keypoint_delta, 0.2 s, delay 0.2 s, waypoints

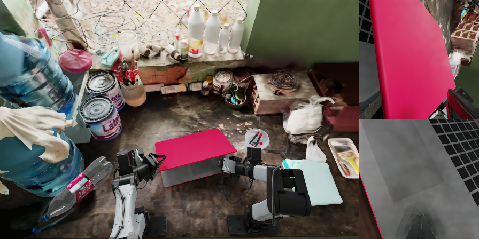R 181 958 375, -68 63 37, 18 -35 92, 0. L -106 843 350, 64 53 55, 36 -85 39, 60. Camera 984, -2 82 57, 100 3 0

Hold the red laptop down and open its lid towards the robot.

R506518492512516496512516496 L502485506507487493512485509
